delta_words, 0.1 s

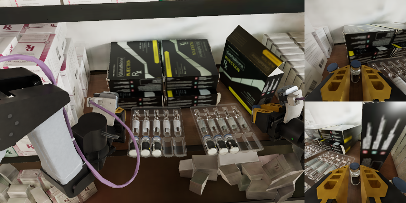R 294 509 476, -48 20 86, 88 2 48, 20. L -106 516 481, 14 17 98, 99 1 -14, 20. Camera 569, 0 71 71, 100 0 0

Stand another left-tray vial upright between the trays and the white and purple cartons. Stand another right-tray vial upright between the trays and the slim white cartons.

R left 1 down 4 away 4 tipaway 1 cw 1 close 12 L down 5 tipaway 0 close 12
